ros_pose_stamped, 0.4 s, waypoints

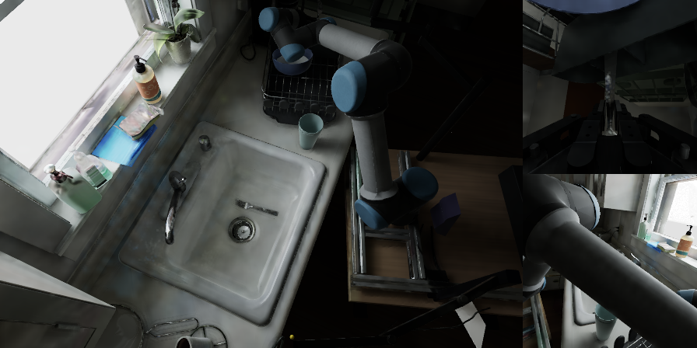R 349 -672 220, -62 -62 -48, 73 -68 -6, 10. Camera 475 498 1142, 3 -45 -89, -100 -8 0
pose: {position: {x: 0.3491, y: -0.6720, z: 0.2203}, orientation: {x: 0.784, y: 0.357, z: -0.475, w: 0.180}}
gripper: {position: 0.0105}

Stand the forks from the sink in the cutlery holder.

pose: {position: {x: 0.3419, y: -0.6815, z: 0.1921}, orientation: {x: 0.805, y: 0.368, z: -0.440, w: 0.150}}
gripper: {position: 0.0000}
